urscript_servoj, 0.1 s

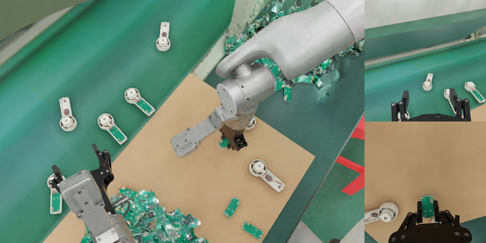R joints 86 24 -120 -96 75 58 7, 345 -73 54, -1 1 -100, 98 -18 -1, 18. L joints 20 14 1 -120 -11 23 -4, 467 219 215, 96 -15 -24, -16 -99 -2, 71. Camera 219 182 804, 29 -25 -92, -65 -76 0
servoj([1.5022, 0.4128, -2.0933, -1.6675, 1.3067, 1.0143, 0.1291]) # right
rq_move(189) # right
servoj([0.3425, 0.2359, 0.0096, -2.0955, -0.1984, 0.4017, -0.0624]) # left
rq_move(0) # left

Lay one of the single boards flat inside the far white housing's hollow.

servoj([1.6214, 0.4268, -2.2414, -1.6874, 1.0903, 0.8617, 0.3576]) # right
rq_move(216) # right
